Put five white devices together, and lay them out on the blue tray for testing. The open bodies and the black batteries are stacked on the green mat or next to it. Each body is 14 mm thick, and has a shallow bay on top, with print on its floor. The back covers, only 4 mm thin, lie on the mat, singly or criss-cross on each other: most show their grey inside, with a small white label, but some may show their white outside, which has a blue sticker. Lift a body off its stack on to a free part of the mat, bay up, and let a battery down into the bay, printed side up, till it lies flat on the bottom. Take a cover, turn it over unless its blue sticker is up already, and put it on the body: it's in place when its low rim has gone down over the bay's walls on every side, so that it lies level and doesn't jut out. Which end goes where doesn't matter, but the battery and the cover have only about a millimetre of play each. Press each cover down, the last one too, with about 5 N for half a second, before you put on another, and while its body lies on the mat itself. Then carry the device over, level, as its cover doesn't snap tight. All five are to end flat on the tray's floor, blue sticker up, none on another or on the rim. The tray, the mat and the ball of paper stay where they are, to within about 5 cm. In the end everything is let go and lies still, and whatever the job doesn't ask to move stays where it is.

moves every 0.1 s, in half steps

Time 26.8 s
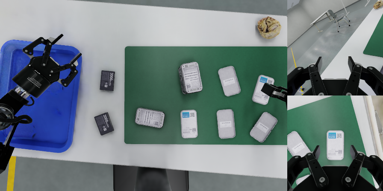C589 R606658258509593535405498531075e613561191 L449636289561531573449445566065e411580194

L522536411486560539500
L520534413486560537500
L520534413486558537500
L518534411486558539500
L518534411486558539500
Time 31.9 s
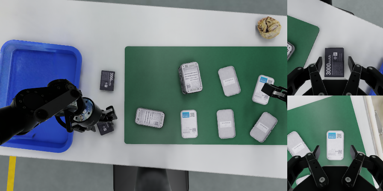C589 R606658258509593535405498531075e613561191 L462669226514591461594500534065e429559231

hold
hold
hold
hold
L500498500500500500475
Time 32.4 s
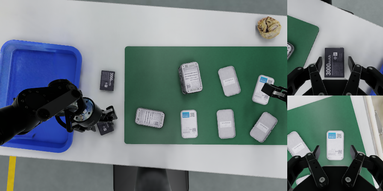C589 R606658258509593535405498531075e613561191 L462670226514591461594500534065e430559231

L500498500500500500475
L500498500500500500483
L500500500500500500493
L500500500500500500493
L500500500500500500493
L500496500
L500494500
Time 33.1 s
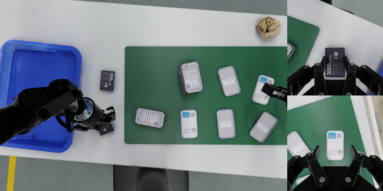C589 R606658258509593535405498531074e613561191 L462670226514591461594500533047e430559231

L498484500
L498474502e505466516
L520472505500484502490e509464518
L540472508500470502490
L561476511502456502504
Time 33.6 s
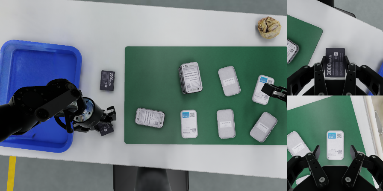C589 R606658258509593535405498531074e613561191 L464666226516591462593500538047e430556233

L577480513502446504500
L583482512502440504490e515482511
L589482514502436504490e517484511
L593484514502436504504
L593486514502434504500
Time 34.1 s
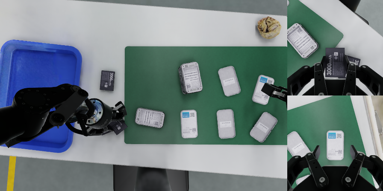C589 R606658258509593535405498531074e613561191 L476664228525592469578500562047e432553234

L593486514502434504500
L595486516502434504490
L595488514502434504490
L595490514500434504504
L591494510500436504500
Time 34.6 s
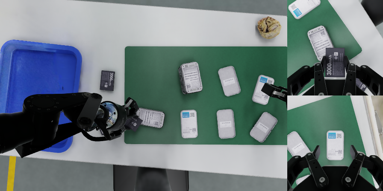C589 R606658258509593535405498531074e613561191 L490662230532593480555500583047e434554234

L582496508500440504500
L572498507500448504490
L554500502500462504490
L544504500500468502504
L538508500500474502500
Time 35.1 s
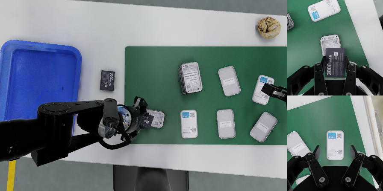C589 R606658258509593535405498531074e613561191 L499661231534593487536500593047e435557233

L532510501500476502500
L530512501500478502490e509532486
L526512501500480502490e507530486
L524512501500482502504
L524512501500482500500
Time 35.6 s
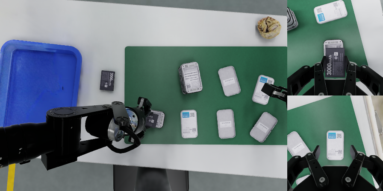C589 R606658258509593535405498531074e613561191 L503663231535593491526500597047e437561232

L520512501500486500500
L514510501500490500490
L510508500500492500490
L506506500500496500504
L504504498
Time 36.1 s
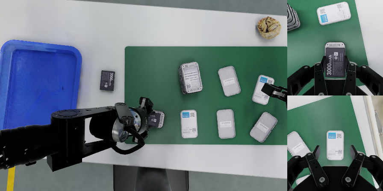C589 R606658258509593535405498531074e613561191 L505664232535593493521500598047e437563231

L502504498
L502502498500498500490
hold
L500500500500500500504
hold
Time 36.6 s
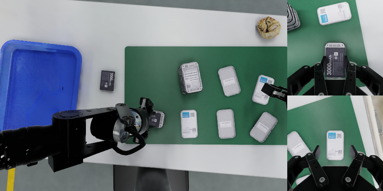C589 R606658258509593535405498531074e613561191 L506664232535593493520500598047e438564230

hold
L498508500500500500490
L498516500
L498522500500500500504
L498520498
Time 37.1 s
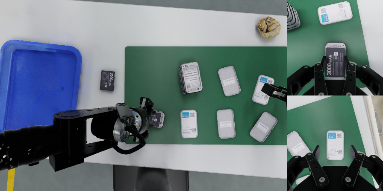C589 R606658258509593535405498531074e613561191 L506665232535593494519499598047e438565230

L498518498
L498512498500502500490
L498510498
L498508498500502500504
L498506498
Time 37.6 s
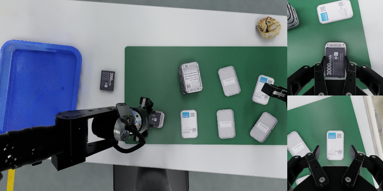C589 R606658258509593535405498531074e613561191 L506667232535593494519499598047e439566230

L498506498
L498506498498502500490
L498506498
L498506498498500500504
L500504498
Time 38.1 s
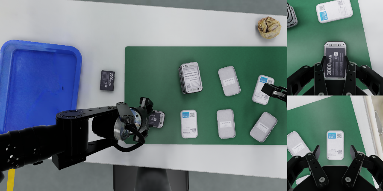C589 R606658258509593535405498531074e613561191 L505668232535593493520500598047e439566229

L500504498
L500502498500500500490
L500502500
L500502500500500500504
L500502500
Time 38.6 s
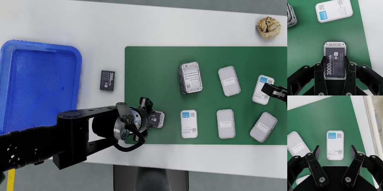C589 R606658258509593535405498531074e613561191 L505668232535593493520500598047e439566229

L500504500
L500504500500500500490
hold
L500504500500500500504
hold
